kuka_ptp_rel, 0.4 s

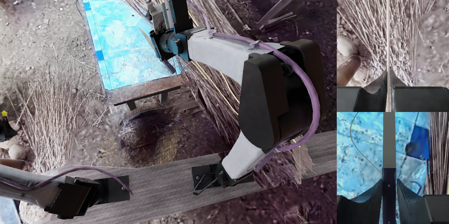R joints 17 111 75 -10 -8 -7, 461 -42 30, 61 35 -71, 48 -88 -1, 21. L joints 62 150 96 -22 24 64, 266 619 -192, 46 1 -89, -9 -99 -6, 3. Camera 63 6 532, 30 -10 -95, -12 -99 6

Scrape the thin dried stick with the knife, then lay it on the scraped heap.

R: PTP_REL {A1 0.13, A2 -2.05, A3 2.73, A4 -5.13, A5 0.21, A6 -0.02}
R: GRIP(55.3)
L: PTP_REL {A1 0.76, A2 8.92, A3 8.60, A4 -2.44, A5 -1.38, A6 -2.21}
L: GRIP(0.0)
